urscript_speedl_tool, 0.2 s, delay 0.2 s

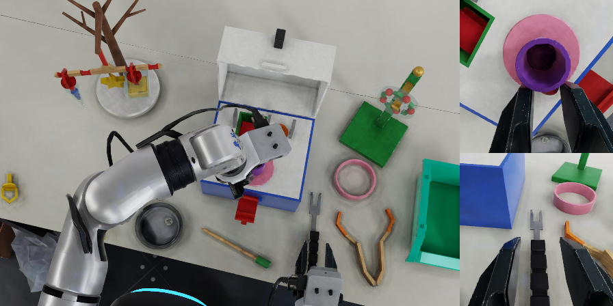R 143 889 121, 11 28 95, 99 -1 -12, 32. L 22 842 240, 21 97 9, 39 0 -92, 20. Camera 946, 0 95 31, 100 0 0

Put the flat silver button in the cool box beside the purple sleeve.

speedl(in_tool([0.067, 0.060, 0.058, 0.15, -0.30, -0.07]), a=5) # right
rq_move(147) # right
speedl(in_tool([0.008, -0.008, -0.098, 0.01, 0.01, 0.01]), a=5) # left
rq_move(192) # left
